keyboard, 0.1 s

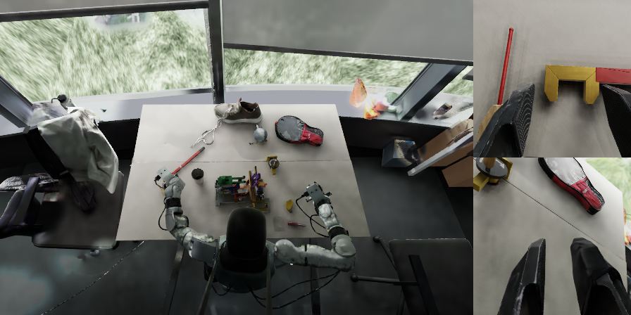R 357 996 378, -10 43 90, 81 -49 32, 20. L -316 1138 456, -45 78 43, 68 -1 73, 53. Camera 1154, 2 89 46, 100 -2 0

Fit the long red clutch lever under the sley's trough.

R> x1 L> r1
